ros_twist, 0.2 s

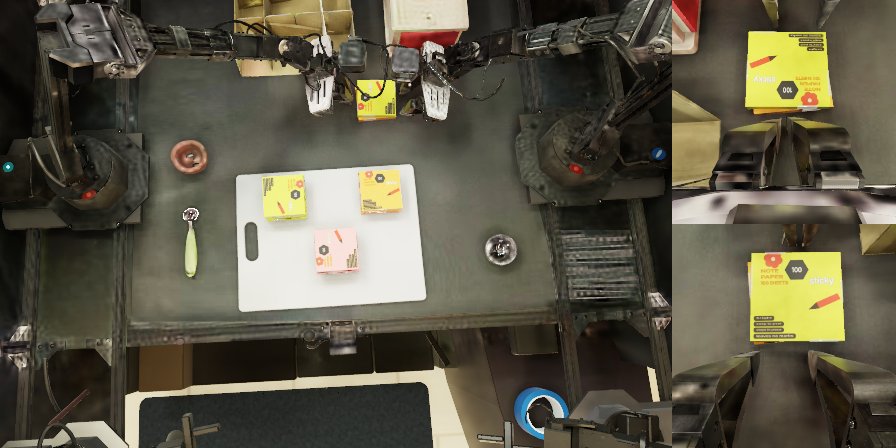R 135 -151 25, 2 51 -86, 100 -6 -1, 40. L 156 -38 22, -5 -61 -79, -100 6 2, 4. Camera -312 13 1002, 20 -1 -98, -5 -100 0

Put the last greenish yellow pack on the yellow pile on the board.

right_twist: {linear: {x: 0.007, y: 0.009, z: -0.003}, angular: {x: 0.00, y: 0.00, z: 0.00}}
right_gripper: {position: 0.040}
left_twist: {linear: {x: -0.001, y: -0.007, z: -0.007}, angular: {x: 0.00, y: 0.00, z: 0.00}}
left_gripper: {position: 0.003}
